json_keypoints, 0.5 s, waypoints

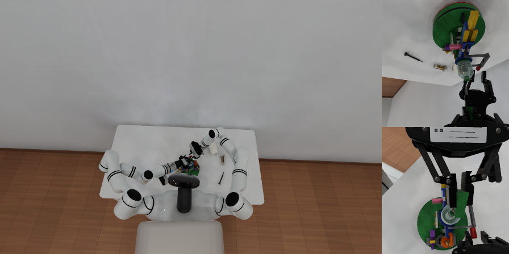R 386 -39 159, -7 41 -91, 82 54 18, 24. L 317 -25 249, 50 -72 -49, 84 54 6, 9. Camera -149 -22 1473, 50 0 -86, 1 -100 1
{"right": {"points": [395.1, -88.2, 267.5, 368.3, -50.4, 154.6, 404.3, -27.0, 162.4]}, "left": {"points": [257.9, 61.2, 307.9, 329.5, -17.2, 250.1, 305.5, -32.7, 248.5]}}

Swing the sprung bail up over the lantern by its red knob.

{"right": {"points": [394.7, -83.5, 254.2, 367.8, -45.8, 141.3, 404.7, -21.9, 149.3]}, "left": {"points": [258.0, 61.1, 308.1, 325.9, -19.7, 250.1, 309.2, -30.5, 249.0]}}
